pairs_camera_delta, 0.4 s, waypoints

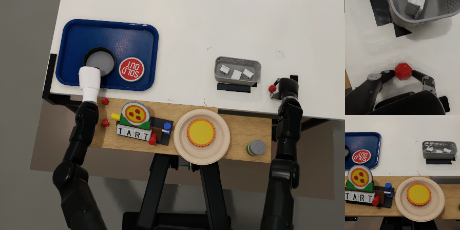R 420 -106 1276, -20 5 98, 35 -93 12, 27, tips 0 99 183, 1 142 180, -8 100 123, -30 101 120, -51 110 120. L -322 -159 1267, -10 -26 96, 16 -96 -24, 11, tips 12 115 181, 11 143 183, 14 106 127, 37 110 123, 59 116 121. Camera 1233, 0 -22 -98

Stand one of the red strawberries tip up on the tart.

R: position x=-8 y=-10 z=-38 rotation rx=+0.4 ry=+0.1 rz=-0.2 grip=-2 ring ring_x=+0 ring_y=+0 ring_z=+0 | L: grip=+7 thumb thumb_x=+0 thumb_y=+0 thumb_z=+0 index index_x=+0 index_y=+0 index_z=+0 ring ring_x=+0 ring_y=+0 ring_z=+0
